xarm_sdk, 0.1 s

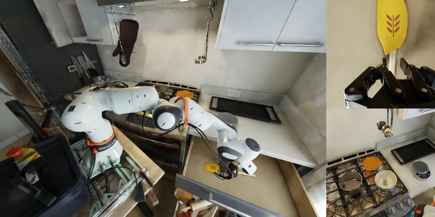R 496 -547 -160, 11 10 -99, 85 50 15, 36. Camera -74 -518 648, 58 57 -59, 69 -73 -2
arm.set_servo_cartesian([495.9, -546.5, -159.6, 171.4, -1.5, 120.6])
arm.set_gripper_position(354)

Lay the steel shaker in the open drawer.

arm.set_servo_cartesian([495.2, -541.4, -96.4, 172.5, -2.6, 124.7])
arm.set_gripper_position(352)
